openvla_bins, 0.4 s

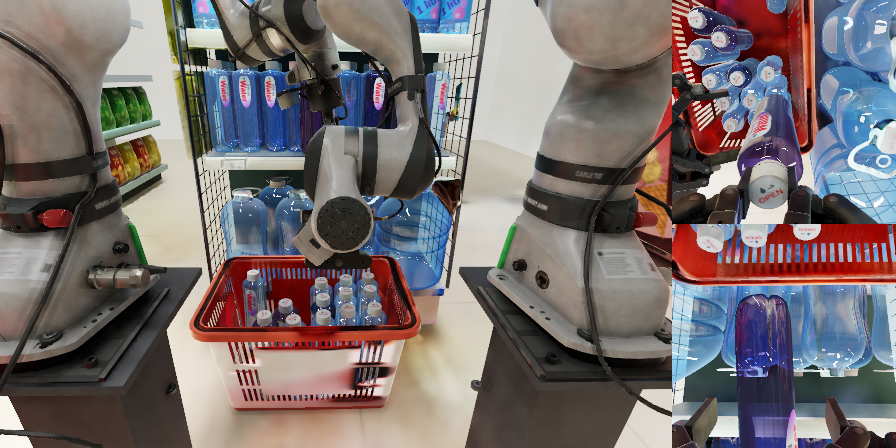R 2 -20 781, -2 -5 100, -100 0 -2, 89. L 5 -146 789, 20 91 37, 5 -38 92, 31. Camera 735, 1 -92 -39

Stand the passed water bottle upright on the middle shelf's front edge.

128 128 128 128 128 128 255 128 128 128 128 128 128 0
